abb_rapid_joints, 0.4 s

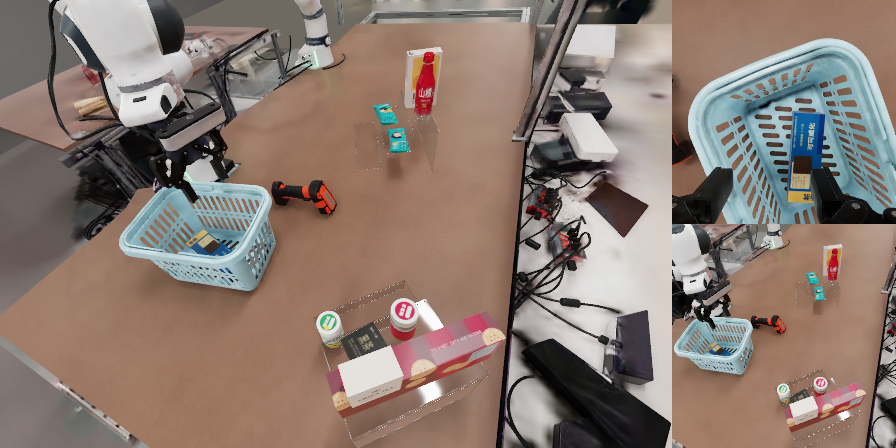R joints 0 -30 -34 -150 -21 127 -7, 339 -232 244, 4 -5 -100, -18 -98 4, 64. Camera 841 -541 643, -36 56 -75, 91 41 -13
MoveAbsJ [0.5,-29.7,-33.8,-149.7,-20.9,126.9,-6.7], vmax, fine, tool0;
g_MoveTo 63.7;

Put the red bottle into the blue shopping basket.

MoveAbsJ [5.3,-29.9,-28.8,-148.2,-15.6,123.9,-1.8], vmax, fine, tool0;
g_MoveTo 63.8;
